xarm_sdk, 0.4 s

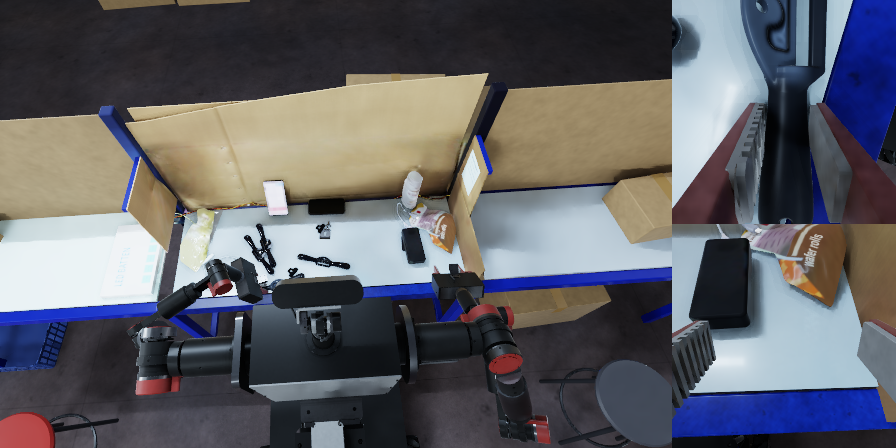R 311 -416 121, 77 -3 -64, -3 -100 1, 70. L 325 235 15, 9 -33 -94, -96 -28 1, 21. Camera -181 -31 1321, 50 -1 -86, -6 -100 -2
right.set_servo_cartesian([311.0, -416.4, 120.6, 178.9, -50.4, -0.7])
right.set_gripper_position(850)
left.set_servo_cartesian([324.8, 235.3, 15.5, 179.5, -19.9, -73.8])
left.set_gripper_position(250)

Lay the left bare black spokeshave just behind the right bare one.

left.set_servo_cartesian([334.1, 227.0, 44.9, 179.2, -19.5, -75.7])
left.set_gripper_position(97)
